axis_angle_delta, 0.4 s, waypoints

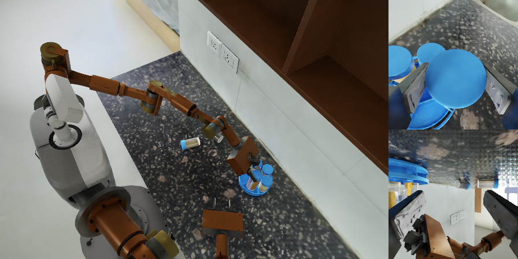R 362 -308 82, 56 73 -40, -80 61 -1, 58. L 537 -301 143, 19 -76 -62, -87 -43 25, 47. Camera 73 -543 1185, 29 46 -84, 85 -52 0

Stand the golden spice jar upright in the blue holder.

right position: 0.0 0.0 0.0; gripper: 5.7
left position: 0.3 -0.2 -0.3; rotation: -0.62 -0.73 0.29 1.8; gripper: 0.1
